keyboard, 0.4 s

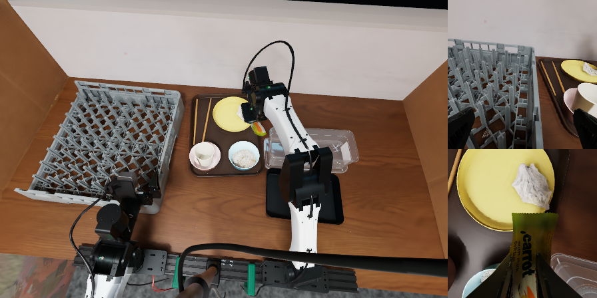R 110 706 500, -9 93 36, 97 0 22, 20. L -249 672 260, 9 15 98, 99 -7 -8, 91. Camera 849, 1 89 46, 100 -1 0

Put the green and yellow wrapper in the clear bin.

R> d44 r18 s27 i1 q23 l2 x5
